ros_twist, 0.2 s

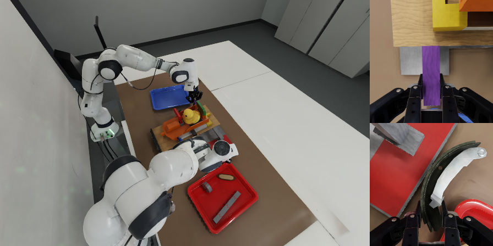R 624 -247 41, 29 19 -94, 55 -84 0, 31. L 676 190 113, 10 -20 -97, -100 0 -10, 25. Camera 245 -528 951, 26 55 -79, 90 -43 0

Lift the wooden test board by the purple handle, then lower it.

right_twist: {linear: {x: 0.000, y: 0.000, z: 0.000}, angular: {x: 0.00, y: 0.00, z: 0.00}}
right_gripper: {position: 0.000}
left_twist: {linear: {x: -0.010, y: -0.002, z: 0.055}, angular: {x: -0.01, y: -0.14, z: 0.00}}
left_gripper: {position: 0.000}
